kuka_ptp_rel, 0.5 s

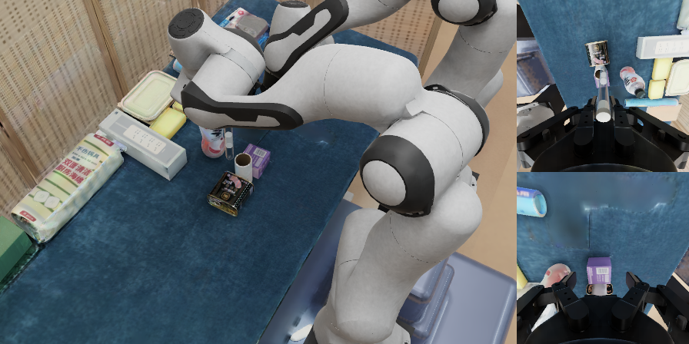R joints -23 -2 33 -150 39 145 22, 417 -135 129, 0 34 -94, -100 -1 0, 82. L joints 21 -16 -38 -130 -28 116 -130, 441 30 321, -4 -26 -97, 99 -15 0, 21. Camera -29 699 1281, 28 -48 -83, -87 -50 0

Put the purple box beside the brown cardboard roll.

R: PTP_REL {A1 -2.55, A2 -6.87, A3 -4.40, A4 -0.32, A5 -2.10, A6 -8.40, A7 -2.80}
R: GRIP(82.3)
L: PTP_REL {A1 -1.82, A2 1.06, A3 -3.45, A4 -3.98, A5 -2.05, A6 6.01, A7 -2.04}
L: GRIP(0.0)
